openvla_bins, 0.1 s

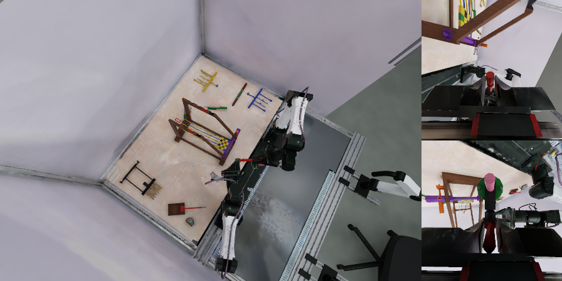R 248 106 1090, -59 36 72, -1 89 -46, 25. L 139 115 1092, -5 -89 46, -13 -45 -88, 20. Camera 1298, 1 -28 -96

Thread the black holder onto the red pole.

128 129 128 127 129 130 0 130 127 128 128 130 126 0
